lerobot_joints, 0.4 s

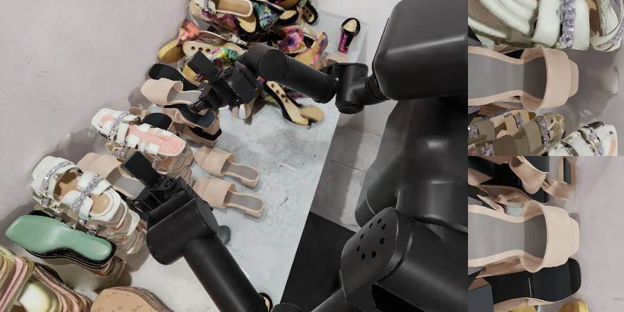R joints -23 -12 19 -102 -56 66 -52, 564 -126 207, 72 -3 -69, 2 -100 6, 55. L joints -14 27 -15 -113 57 62 41, 540 210 205, 76 -2 -64, -6 -100 -5, 55. Camera 178 386 929, 22 -46 -86, -89 -45 0
{"right_j1.pos": -23.1, "right_j2.pos": -11.8, "right_j3.pos": 19.1, "right_j4.pos": -102.5, "right_j5.pos": -55.8, "right_j6.pos": 66.2, "right_j7.pos": -52.1, "right_grip.pos": 51, "left_j1.pos": -14.4, "left_j2.pos": 27.0, "left_j3.pos": -15.0, "left_j4.pos": -112.5, "left_j5.pos": 56.7, "left_j6.pos": 61.9, "left_j7.pos": 40.8, "left_grip.pos": 52}

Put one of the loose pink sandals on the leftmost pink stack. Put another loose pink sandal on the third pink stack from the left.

{"right_j1.pos": -24.1, "right_j2.pos": -15.0, "right_j3.pos": 23.2, "right_j4.pos": -100.3, "right_j5.pos": -58.9, "right_j6.pos": 61.6, "right_j7.pos": -52.9, "right_grip.pos": 13, "left_j1.pos": -13.9, "left_j2.pos": 28.5, "left_j3.pos": -16.3, "left_j4.pos": -111.5, "left_j5.pos": 54.7, "left_j6.pos": 58.8, "left_j7.pos": 37.4, "left_grip.pos": 13}
